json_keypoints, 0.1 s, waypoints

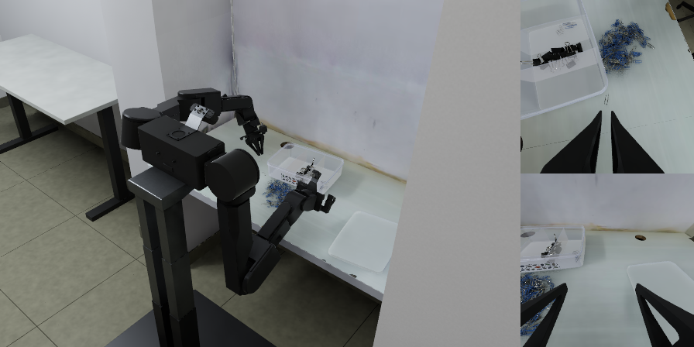R 443 -231 120, 93 0 -36, 0 -100 1, 99. L 547 158 97, -12 -56 -82, -98 21 0, 13. Camera -818 -1002 1214, 63 53 -56, 65 -76 0
{"right": {"points": [331.5, -231.2, 162.9, 443.5, -171.8, 119.4, 443.5, -291.1, 120.2]}, "left": {"points": [561.6, 225.3, 195.1, 530.8, 161.1, 97.1, 563.2, 154.0, 97.2]}}

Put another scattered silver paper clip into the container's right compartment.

{"left": {"points": [562.4, 227.7, 177.1, 531.6, 162.0, 79.9, 565.6, 154.8, 80.2]}}
